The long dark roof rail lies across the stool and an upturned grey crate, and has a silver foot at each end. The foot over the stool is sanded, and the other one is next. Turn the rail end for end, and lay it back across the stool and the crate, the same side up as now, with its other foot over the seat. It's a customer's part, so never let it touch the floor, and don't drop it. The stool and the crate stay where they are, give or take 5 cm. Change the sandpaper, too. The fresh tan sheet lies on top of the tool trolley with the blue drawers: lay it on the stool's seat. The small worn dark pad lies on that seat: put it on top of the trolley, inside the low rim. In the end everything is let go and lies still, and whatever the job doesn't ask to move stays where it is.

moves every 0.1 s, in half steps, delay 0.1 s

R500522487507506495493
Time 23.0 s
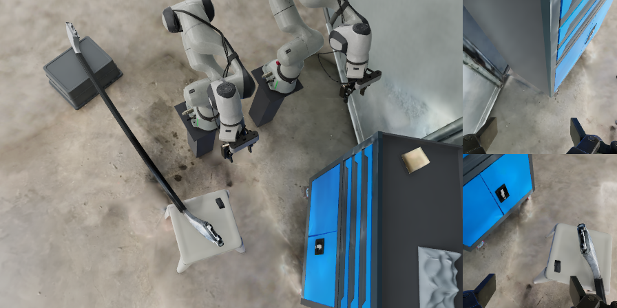C572 R546844355525587458414500448088e486799494 L677845431526588460412504452088e587799554

R500546473514512491493
R499586454524522483494
R501616437533530479500
R497650424542540479500
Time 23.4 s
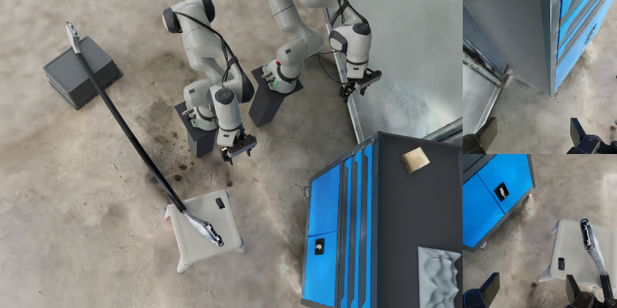C572 R546853352527589464411509455081e488794488 L677845431526588460412504452088e587799554

R494674416548548482500
R491690417551556488500
R488698419551560493500
R486698423548564498500
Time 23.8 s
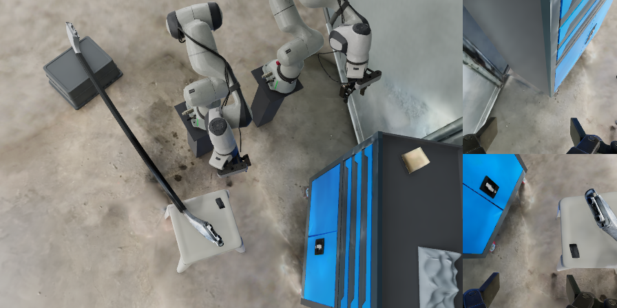C572 R544880343528593478405525482081e496779465 L677845431526588460412504452088e587799554

R487694426546566501500
R487690430539570507500
R487686433534572513500
R486676439525576517500
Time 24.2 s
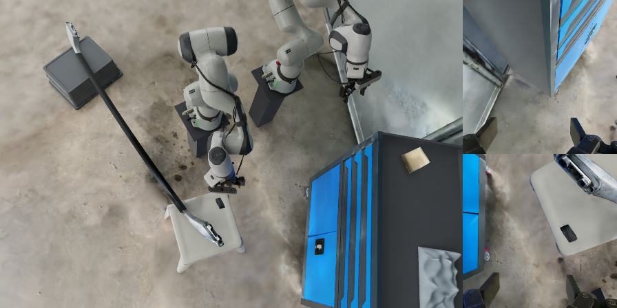C572 R541909335521597490405523521081e510772434 L677845431526588460412504452088e587799554

R487666446519578521500
R490652454510578523500
R492640460503578524500
R492632464497574528500
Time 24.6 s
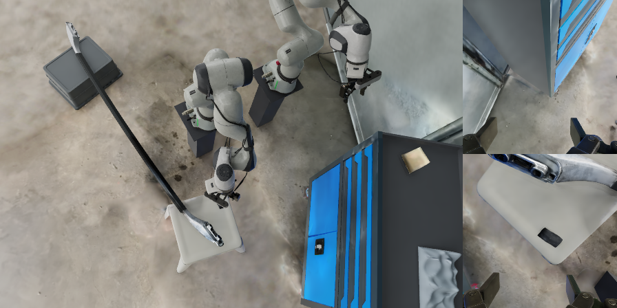C572 R538932330506600493419509558081e525778409 L677845431526588460412504452088e587799554

R486628466493572530500
R483626468492562529500
R482628470490554528500
R482618473491538522500
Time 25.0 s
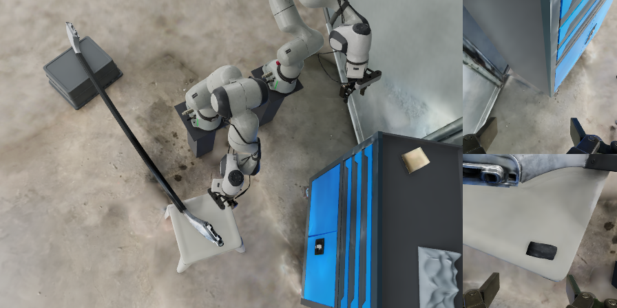C572 R537951329490599492443501582081e541790395 L677845431526588460412504452088e587799554

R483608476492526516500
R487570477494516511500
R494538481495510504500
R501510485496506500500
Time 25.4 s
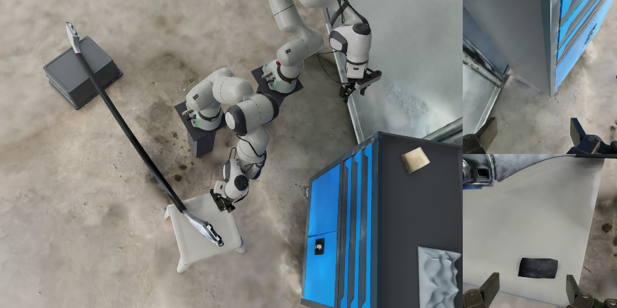C572 R534965327481598492450498587081e552802388 L677845431526588460412504452088e587799554

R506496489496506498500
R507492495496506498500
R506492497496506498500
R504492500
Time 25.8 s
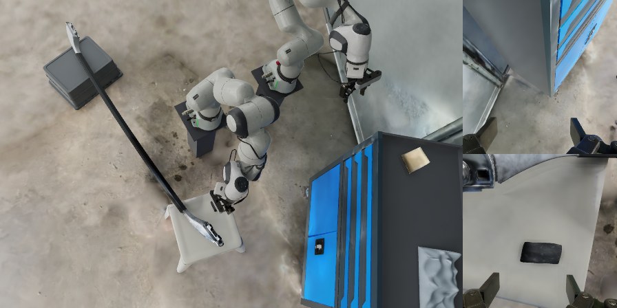C572 R534965325481598491452499588081e553803387 L677845431526588460412504452088e587799554

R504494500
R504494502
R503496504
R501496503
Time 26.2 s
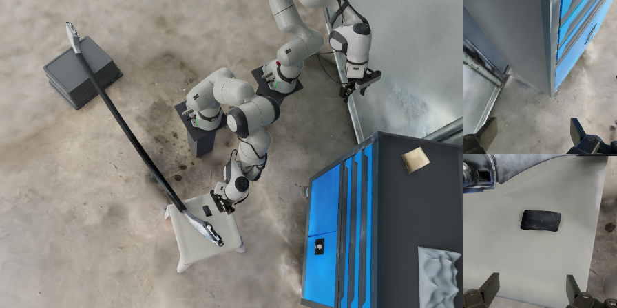C572 R535965325481598490453500588081e553803387 L677845431526588460412504452088e587799554

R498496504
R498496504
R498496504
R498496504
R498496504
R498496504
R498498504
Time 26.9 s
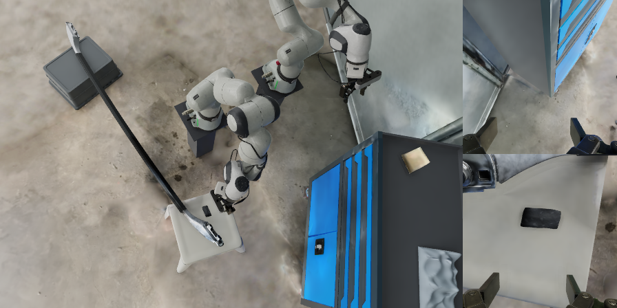C572 R535965325482598490453500588081e553803387 L677845431526588460412504452088e587799554

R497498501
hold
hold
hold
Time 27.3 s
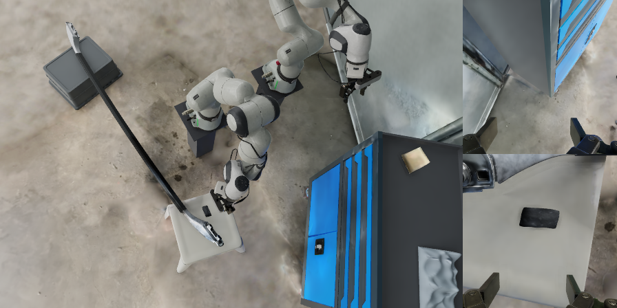C572 R535964326482598490453500588081e553803387 L677845431526588460412504452088e587799554

R482504491499500502500
R465506484497500505500
R447514477492504516500
R434522471489506526500
R432532470484506535500
R438544468482508540500
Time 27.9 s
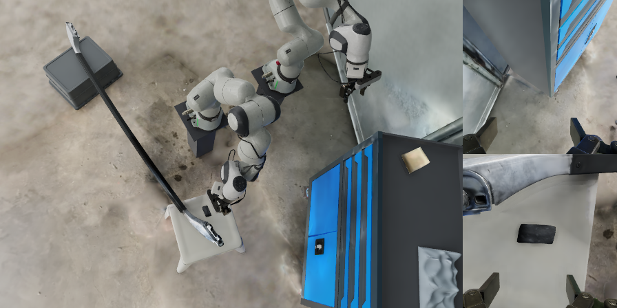C572 R526963323474596488456500590081e557806389 L677845431526588460412504452088e587799554

R444554464482506540500
R448558457483504536500
R453554456485502528500
R458550456489500521500
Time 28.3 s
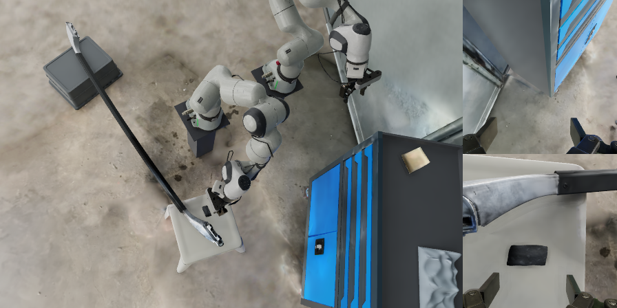C572 R520968322459590483460499592081e569816392 L677845431526588460412504452088e587799554

R462544460493500514500
R468538466495498509500
R474534468497498505500
R480530474
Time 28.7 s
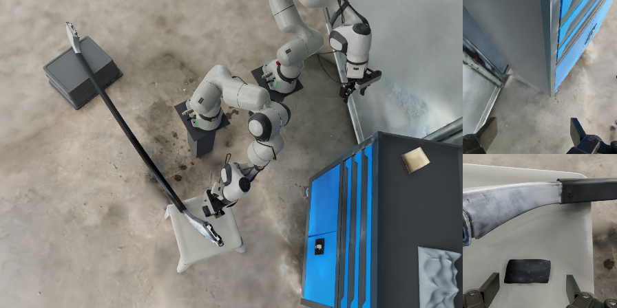C572 R516971319455587481460500592081e573824391 L677845431526588460412504452088e587799554

R484532478
R487536482
R487540482
R488542485
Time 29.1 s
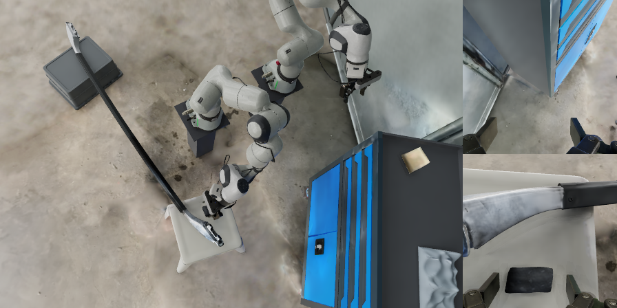C572 R514972318455587481461501592081e572825390 L677845431526588460412504452088e587799554

R489540486
R491536486
R494532486
R496528487
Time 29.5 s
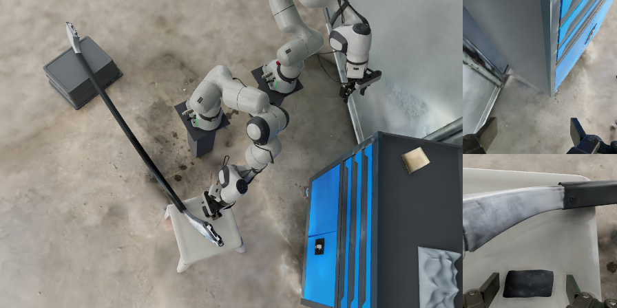C572 R513974318455587481461501592081e572827388 L677845431526588460412504452088e587799554

R497528487501496503460
R496526491501496503460
R495520493501496503460
R496510495499498502460
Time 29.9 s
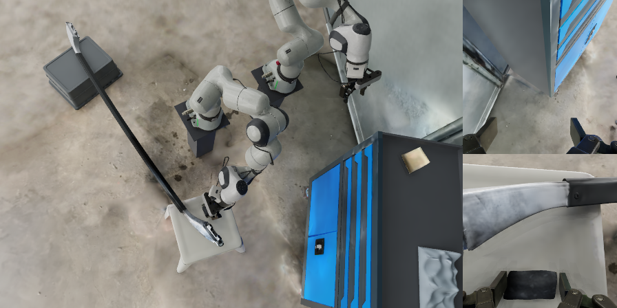C572 R514976317455587479460501592059e572829388 L677845431526588460412504452088e587799554

R495506502502500501460e501506498
R497506501502500501460
R498506499502500501460
R499506497502498501460
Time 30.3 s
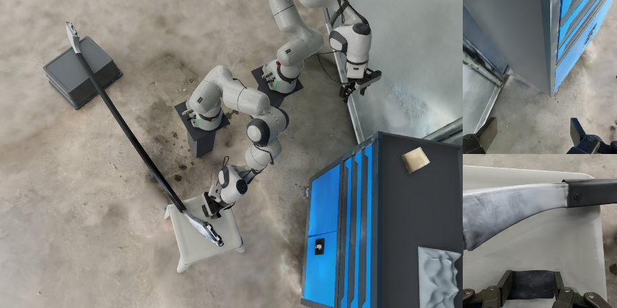C572 R513975317455587479461501592053e572829388 L677845431526588460412504452088e587799554

R499506497502498501460
R500506496502498501460
R500506496502498501460
R500506496
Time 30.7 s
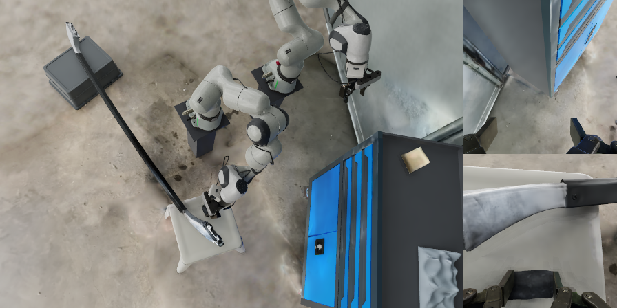C572 R513975317454587479461501592050e573829388 L677845431526588460412504452088e587799554

R500506496
R500508496
R500508496
R500508496
R501508494
R501508494
R501508494
R501508494
R501508494
R501508494
R501508494
R501508494
R501508494
R501508494
R501508494
R501508494
R503500495
R505494496
R508482497
R512472499
R518458500503498499460
R527448500503498499460
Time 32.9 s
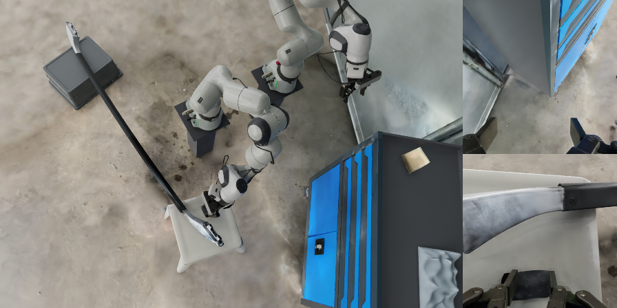C572 R513974317454586479460501592031e573828389 L677845431526588460412504452088e587799554

R524450506504500497469
R518456514505502498480
R511466522506504497490
R506470523508504497500
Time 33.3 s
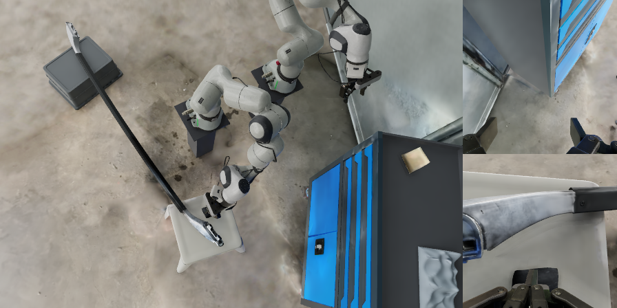C572 R515971315454586477458502591000e574827391 L677845431526588460412504452088e587799554

R503472524508504497500
R503472524508504497500
R507474522505502498500
R510478516
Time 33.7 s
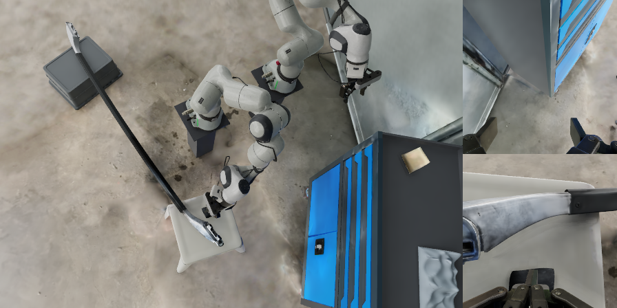C572 R514970317453586480460500591000e574825392 L677845431526588460412504452088e587799554

R510486512
R506494505
hold
R497504494
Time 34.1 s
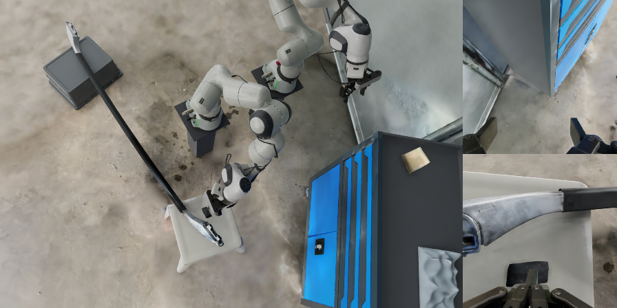C572 R516967319454587481460499592000e574822394 L677845431526588460412504452088e587799554

R495504493
R496504491
R497506492
R497506494
R497506494
R497506494
R497506494
R498512490500498496540
R501516489504496493540
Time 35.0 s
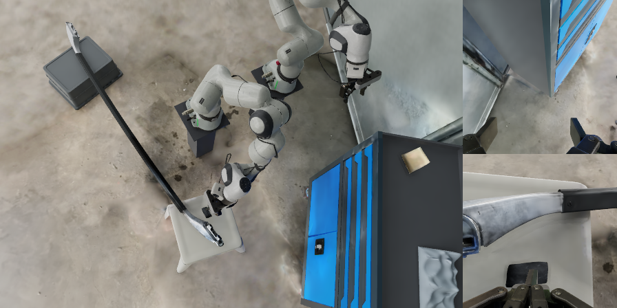C572 R516967319454587481460499591000e573822393 L677845431526588460412504452088e587799554

R505522487504496488540
R509522487505494487540
R514520487503494486540
R517516489504492484540
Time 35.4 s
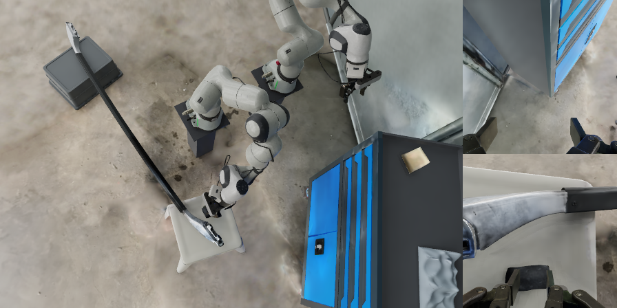C572 R514971317457589483458498591047e569822388 L677845431526588460412504452088e587799554

R523514490504492484533
R525510490506492483522
R522510491506494485510
R520510492502494488500
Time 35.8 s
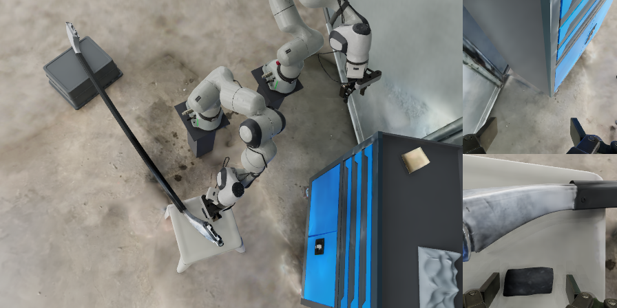C572 R514975316462591484456497590081e564823383 L677845431526588460412504452088e587799554

R519506494500496491500
R518506496499496493500
R517508498498496495500
R515510497498496495500
